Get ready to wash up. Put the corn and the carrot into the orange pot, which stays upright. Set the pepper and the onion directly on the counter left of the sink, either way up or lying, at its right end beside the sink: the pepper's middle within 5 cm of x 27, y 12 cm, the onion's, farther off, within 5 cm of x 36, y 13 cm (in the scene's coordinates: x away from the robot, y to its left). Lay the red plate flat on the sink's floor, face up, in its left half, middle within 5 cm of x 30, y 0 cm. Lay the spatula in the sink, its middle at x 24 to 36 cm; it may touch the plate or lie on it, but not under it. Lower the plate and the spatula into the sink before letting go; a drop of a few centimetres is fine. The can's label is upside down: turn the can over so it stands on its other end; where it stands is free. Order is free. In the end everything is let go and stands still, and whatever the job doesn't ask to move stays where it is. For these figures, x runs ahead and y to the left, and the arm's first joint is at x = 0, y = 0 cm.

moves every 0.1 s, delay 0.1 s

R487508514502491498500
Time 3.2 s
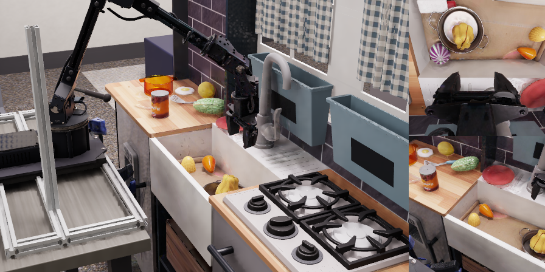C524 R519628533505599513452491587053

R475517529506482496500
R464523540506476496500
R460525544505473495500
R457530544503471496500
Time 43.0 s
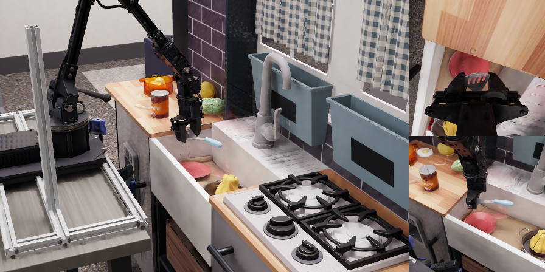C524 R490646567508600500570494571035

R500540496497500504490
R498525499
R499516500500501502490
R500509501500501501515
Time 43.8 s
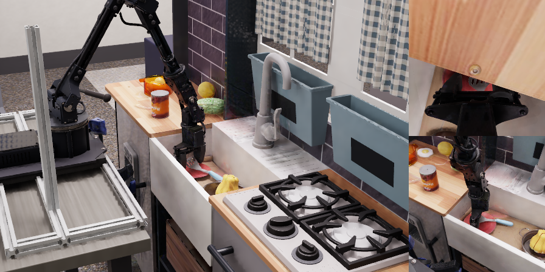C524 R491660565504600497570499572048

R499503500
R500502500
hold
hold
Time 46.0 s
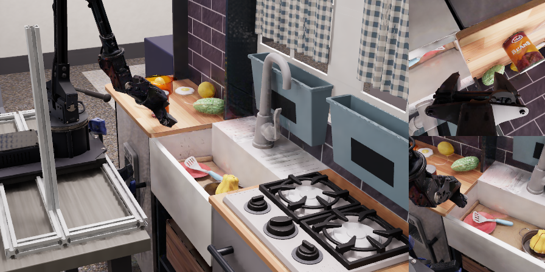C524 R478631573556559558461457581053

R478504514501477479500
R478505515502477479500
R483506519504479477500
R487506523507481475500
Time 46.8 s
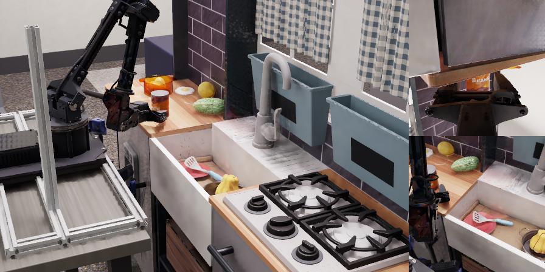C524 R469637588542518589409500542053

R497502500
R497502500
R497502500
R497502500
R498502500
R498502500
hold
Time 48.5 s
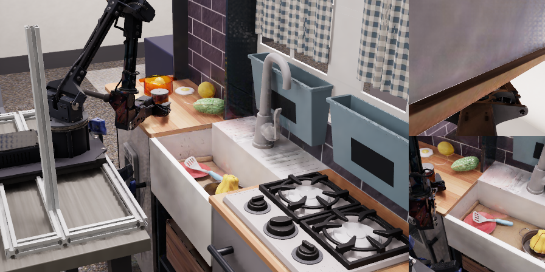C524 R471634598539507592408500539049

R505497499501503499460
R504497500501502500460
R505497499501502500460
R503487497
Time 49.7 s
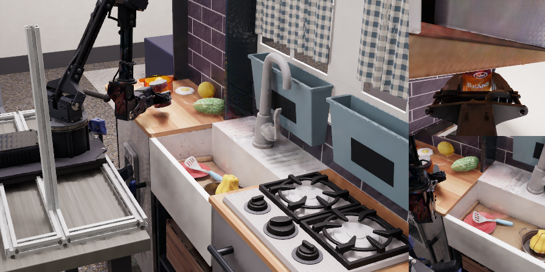C524 R473628597542507591411521540045

R502495498
R502496498
R502496498
R501497499
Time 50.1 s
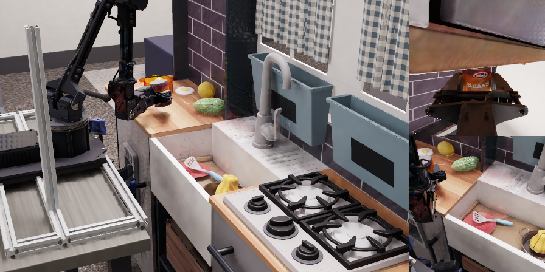C524 R473628597543507590411521540045

R500498500
hold
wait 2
R510495499496502488490
R520491498492505475490
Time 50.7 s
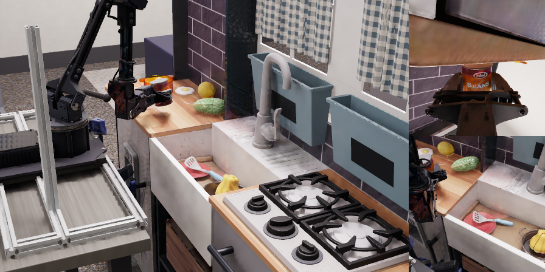C524 R474627596543506590412526540045

R522492494489506472490
R519494493487505472490
R518495491486505472490
R518495492485505472490
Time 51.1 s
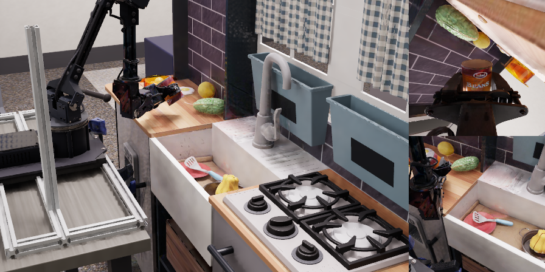C524 R480625593550504586433566535045

R518496491484506472490
R517495492484505472490
R518496491484506473490
R518496491483506474490
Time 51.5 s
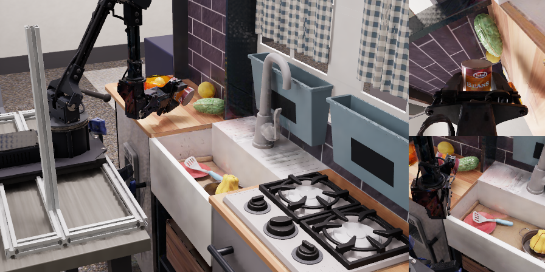C524 R486623590557503582470594517045

R518497491482506474490
R518497491482506474490
R518500490481505476490
R517504490480505477490
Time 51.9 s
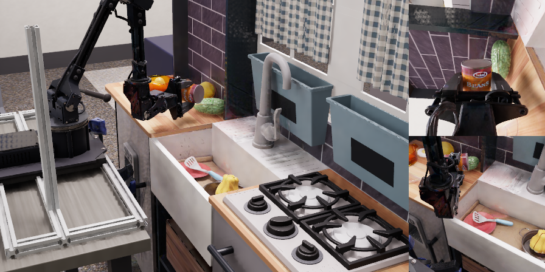C524 R492622586563502578510599490045

R518504490480506476490
R518502492480505476490
R518503492479505477490
R518504492479506477490
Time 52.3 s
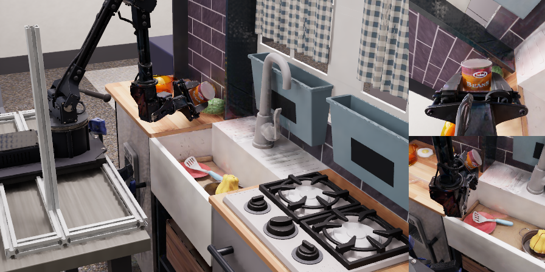C524 R499622582569499572547577456045

R518504493478505478490
R518505493478505478490
R518505493479505478490
R518506494478505478490
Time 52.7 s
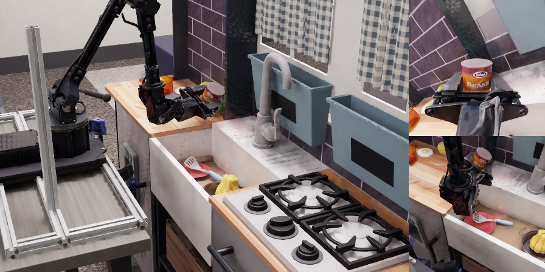C524 R505622580573498569563543435045

R520507495478505479490
R521508496479505480490
R520516497489504488490
R518523498499503497490
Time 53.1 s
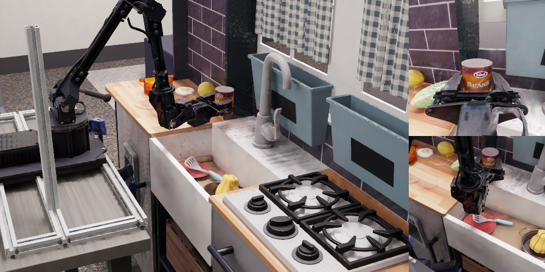C524 R512624579576495565565501424045

R510522498
R504516499
R502508499501500500514
R502503500501500500510
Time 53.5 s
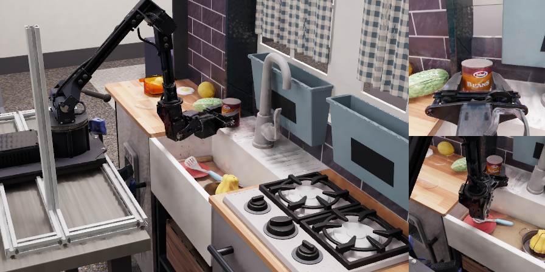C524 R515631579577496564564499423045

R501502500501500500508
R501502500
R501502500
hold
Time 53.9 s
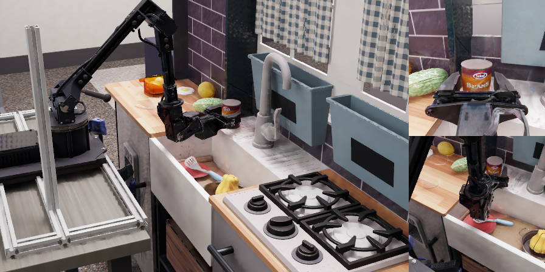C524 R516631578577495564564499423053

hold
hold
hold
hold
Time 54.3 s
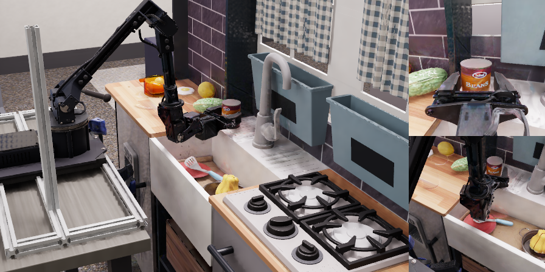C524 R516632578577495564564499423053

hold
R494498497
R489496492500500501500
R487496490
R487496489
R484495484496502506500
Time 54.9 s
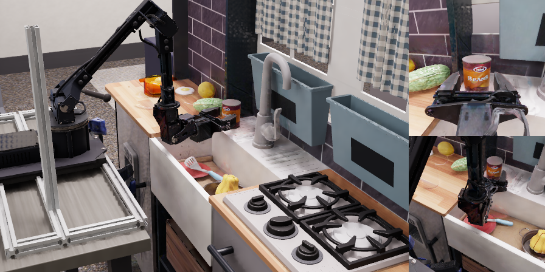C524 R512632576577496564564501423053

R480496478492504512500
R486497471487510519500
R493498466484515524500
R499497462485517524500
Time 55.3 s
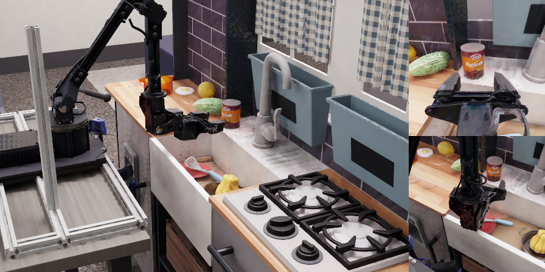C524 R505633567579522557559502419053

R503497460487519523500
R509495460490521522500
R514494462493522521500
R514495464495522521500
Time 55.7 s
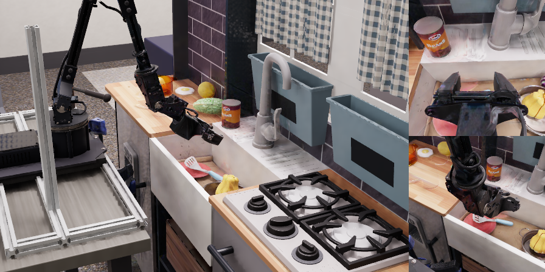C524 R506635552573562528535501407053

R512497465497523522500
R508503465499523524500
R507507467500523526500
R507509468501522527500
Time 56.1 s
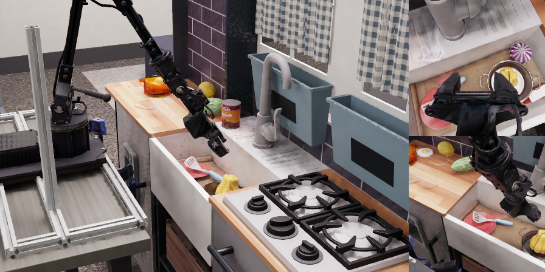C524 R510636537551586503504501400053

R507510470504522527500
R505512473505520526500
R504514476505519525500
R502510487503512515500
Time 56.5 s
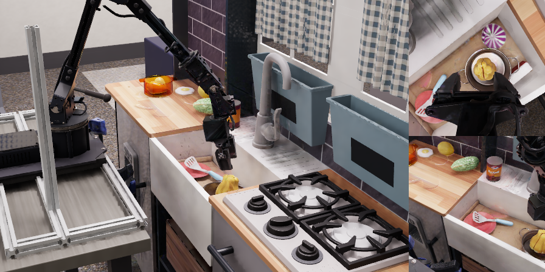C524 R513640526515599496477500403053

R500505496502505504500
R497501501502502502500
R498500502
R498500502
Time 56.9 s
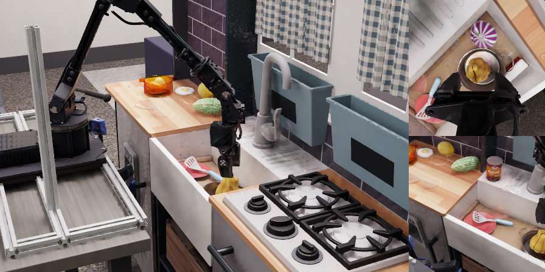C524 R514641523507600496470499405053

R499500502
hold
hold
hold
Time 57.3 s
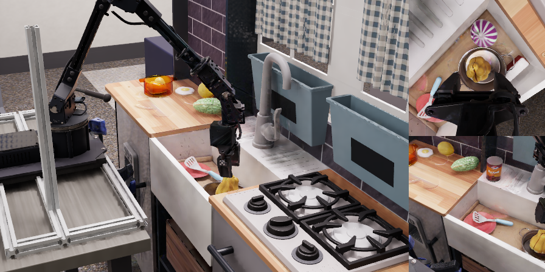C524 R513641523507600497469499405053

hold
R501506499501502503500
R502512498501503507500
R501518498501502505500
R501521499500502500500
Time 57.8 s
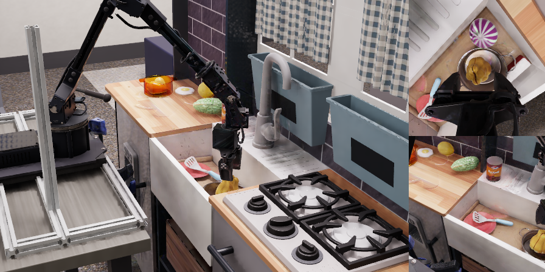C524 R514644523501600498467499405053

R500518500
R499513500
R499507500500500500460
R500502500500500500460
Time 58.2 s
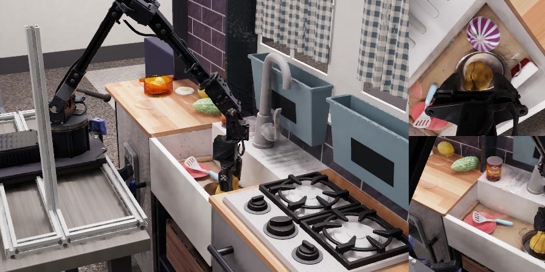C524 R514650523500600499466499406046

R500501501500500500462
R500501501500500500467
R500501500500500500468
R500501500500500500468
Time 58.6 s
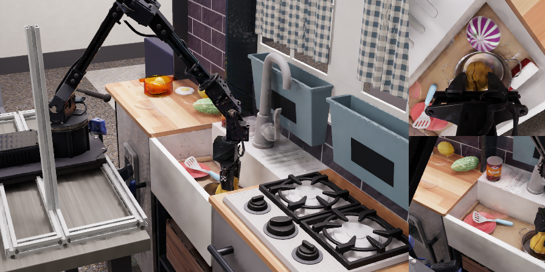C524 R514650523500600499466499406033

R495491502499501500490
R491481503499504501490
R492475505499509499490
R496471506499514495490
R493473510499515496490
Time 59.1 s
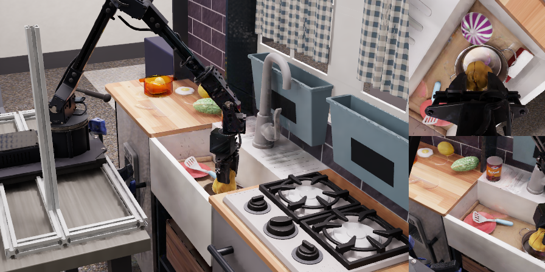C524 R512645523501600499453499412033

R490474516499514497490
R494483513500506498490
R498491506
R498496502
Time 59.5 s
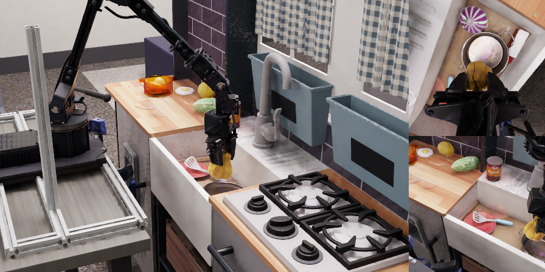C524 R510638527504600499439501421033

R498497501
R499496501
R499496501
R499498501
hold
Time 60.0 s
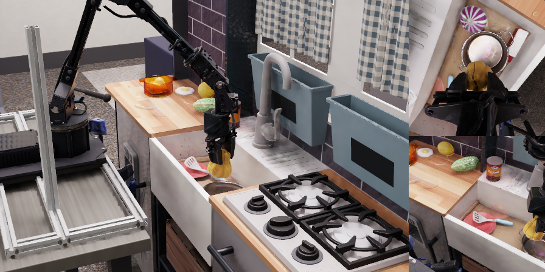C524 R509637527504600499439501421032

hold
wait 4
R489493517500511500490
R478485533500522500490
R472481547500523499490
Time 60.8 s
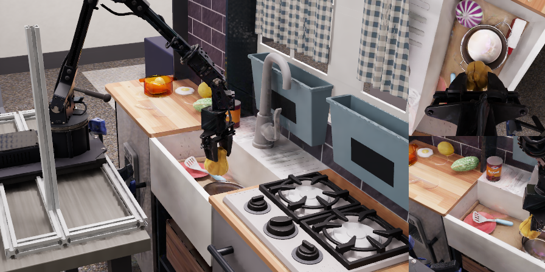C524 R506636531504600498428501430032

R470481553501524498490
R468482554501522497490
R467484555502520497490
R467487556502520498490
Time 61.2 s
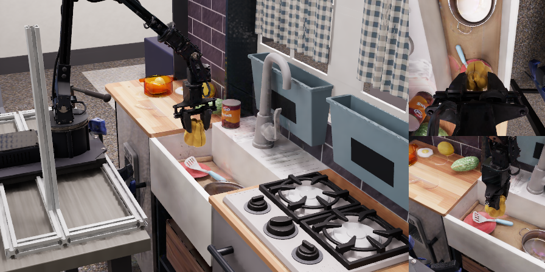C524 R494628551505600499406505465032

R467489556503519498490
R471492554503516498490
R476494552503514498490
R481499541502512499490
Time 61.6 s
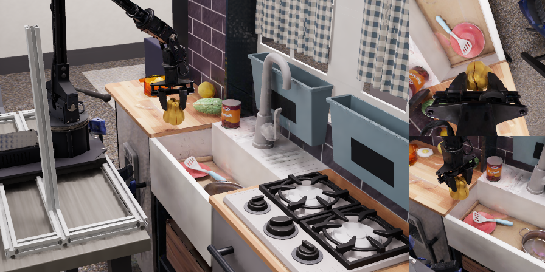C524 R481625572507600501400507499032

R485502532501509500490
R490512519499506501490
R496518512498504501490
R496519502497502502490
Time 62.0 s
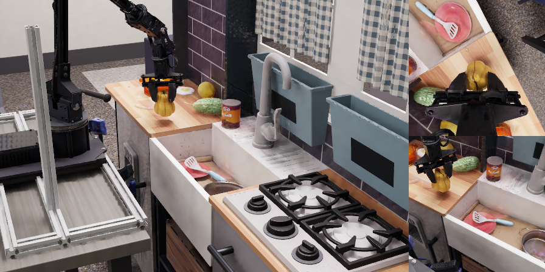C524 R476626582507600501401506513032

R496519496497500502490
R497512496498500501522
R499507498499500501522
R500504499500501500518
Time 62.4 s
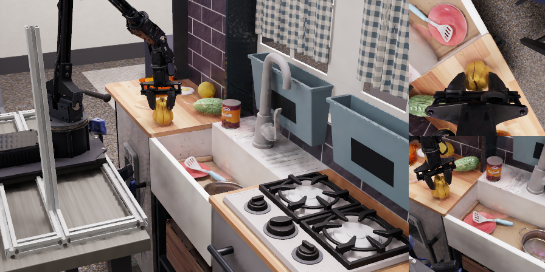C524 R475630582505600499401505514043

R500503500
R500503500
R501503500
R501503500
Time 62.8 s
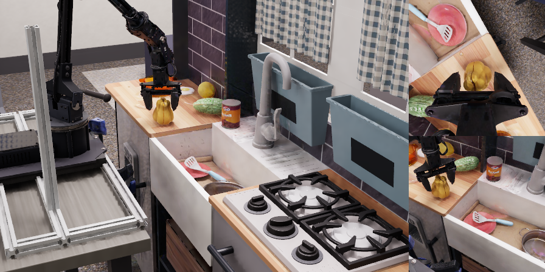C524 R475630582505600499401505514053

hold
hold
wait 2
R502487503501500499500
R503474505502501498500
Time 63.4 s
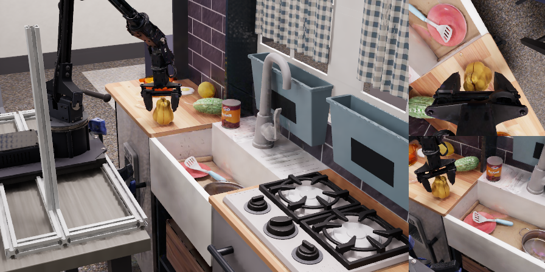C524 R475631582505600499401505514053

R502473498503503499500
R502475492504504498500
R508483482503508497500
R516488476502512496500
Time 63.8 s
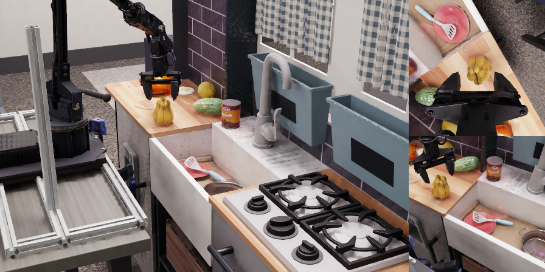C524 R475623581508600502402507517053

R524493465500521491500
R529496458498528486500
R530502453497530486500
R531507452497530487500
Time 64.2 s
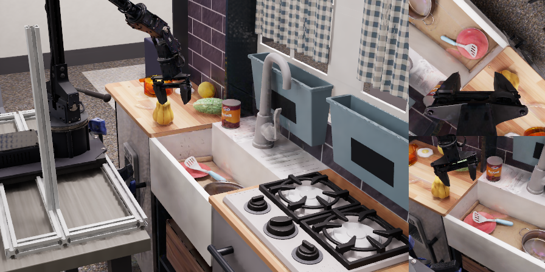C524 R484622568521598495414521546053

R532509450498531487500
R533511448499532487500
R537515447501532488500
R542516446502532487500
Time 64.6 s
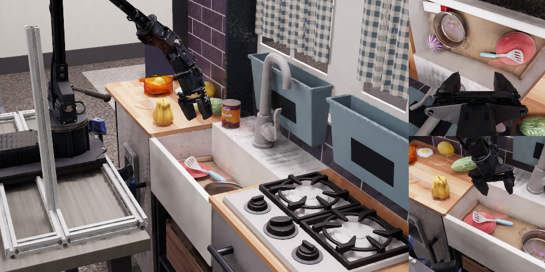C524 R499625549537591481448538577053

R541522446503531488500
R539528447505529489500
R534537450507526491500
R532542454508523492500
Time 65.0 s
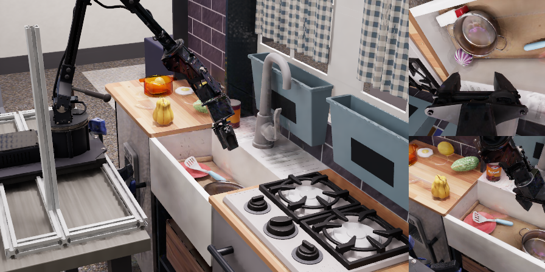C524 R517636528544584469496536593053

R522539466507516496500
R514533477505510499500
R507517488503506499500
R503505494
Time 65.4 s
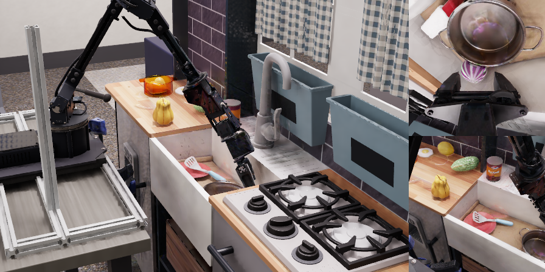C524 R523648519543585469512529595053

R502498497
R502498497
R502498497
R501499497
